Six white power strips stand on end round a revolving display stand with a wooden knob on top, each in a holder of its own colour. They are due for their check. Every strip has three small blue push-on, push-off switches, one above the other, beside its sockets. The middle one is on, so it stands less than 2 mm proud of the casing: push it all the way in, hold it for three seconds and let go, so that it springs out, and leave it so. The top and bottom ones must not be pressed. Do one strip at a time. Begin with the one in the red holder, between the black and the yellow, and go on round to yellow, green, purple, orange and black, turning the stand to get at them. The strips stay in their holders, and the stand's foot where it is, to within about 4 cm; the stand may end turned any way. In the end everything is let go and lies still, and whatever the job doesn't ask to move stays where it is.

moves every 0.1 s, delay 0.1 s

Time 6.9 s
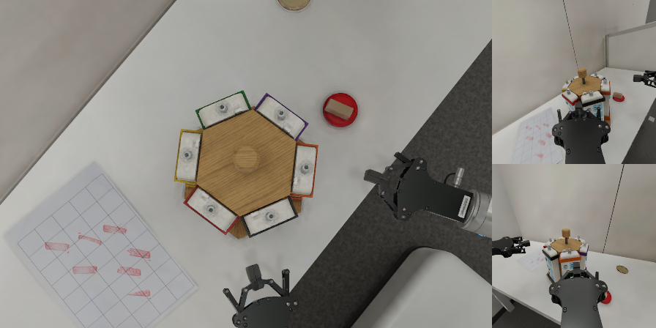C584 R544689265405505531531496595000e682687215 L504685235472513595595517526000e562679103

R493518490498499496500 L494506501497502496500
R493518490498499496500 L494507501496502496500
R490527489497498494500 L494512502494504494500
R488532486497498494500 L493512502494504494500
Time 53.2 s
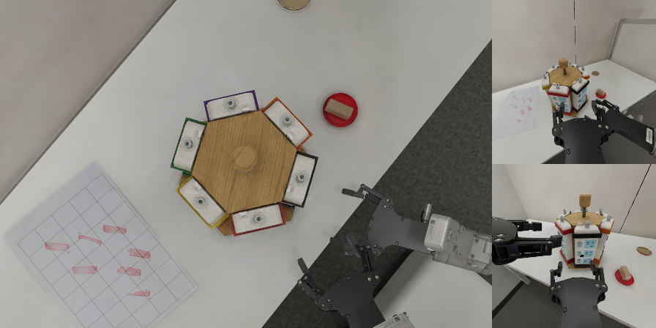C584 R540704251406525525525500597070e680686219 L531684240457535584589500545070e575686111

R501499499 L499496498
hold
hold
hold
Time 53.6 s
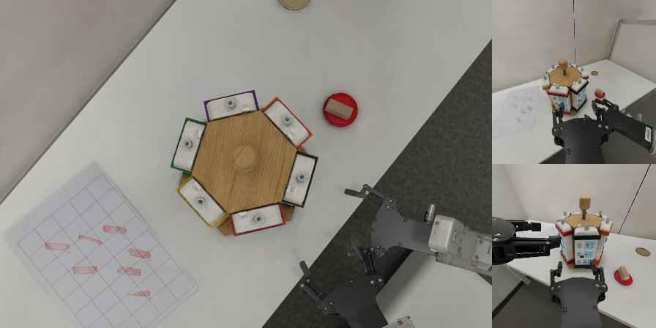C584 R540703251406525525525500597070e681686219 L531683240458535584589500545070e575686111

hold
hold
hold
hold
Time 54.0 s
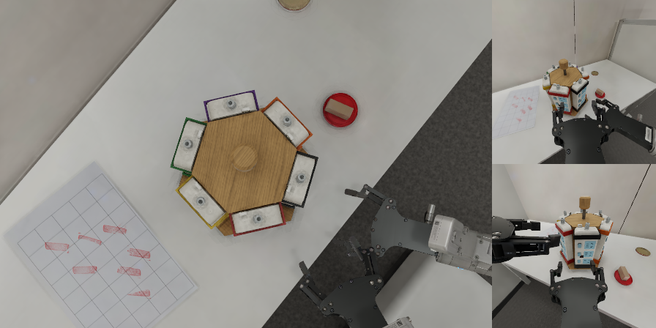C584 R540703251406525525525500597070e681686219 L531683239457535584589500545070e575686111

hold
hold
hold
hold
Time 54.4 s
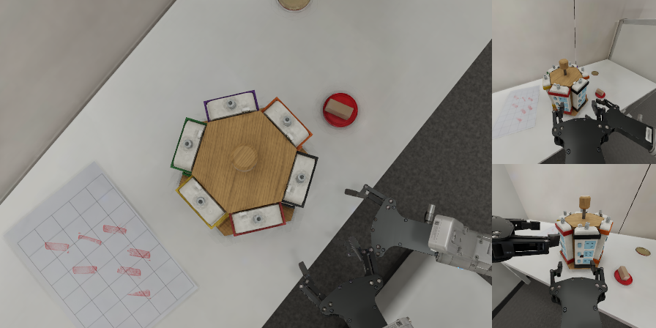C584 R540703251407525525526500597070e681686219 L531683239457535584589500546070e574686111

hold
hold
hold
hold
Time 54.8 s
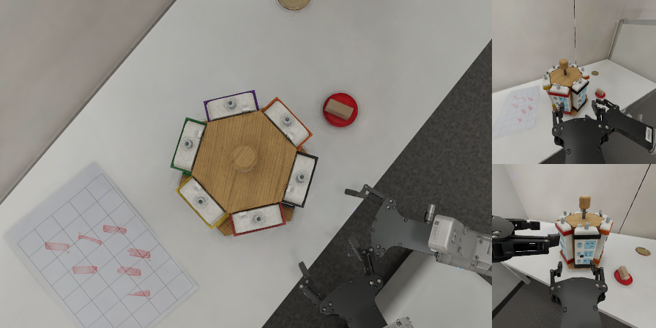C584 R540703251407525525526500597070e681686219 L531683239457535584589500546070e574686111

done
